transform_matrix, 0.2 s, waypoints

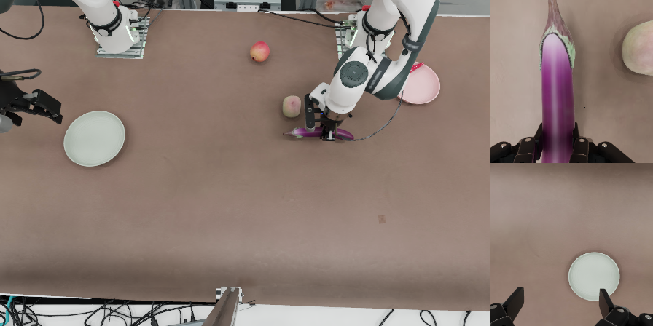R 587 -430 442, 0 3 -100, 6 -100 -3, 89. L 427 305 65, 0 0 -100, -100 -1 0, 34. Camera 875 33 1034, -32 -1 -95, -2 100 0
right matrix: 0.998 0.056 0.001 0.587 0.056 -0.998 0.032 -0.430 0.002 -0.032 -0.999 0.442; gripper: 0.089
left matrix: 0.009 -1.000 -0.003 0.427 -1.000 -0.009 0.005 0.305 -0.005 0.002 -1.000 0.065; gripper: 0.034

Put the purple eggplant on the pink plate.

left matrix: 0.027 -1.000 -0.007 0.423 -1.000 -0.027 0.000 0.323 -0.001 0.007 -1.000 0.082; gripper: 0.000
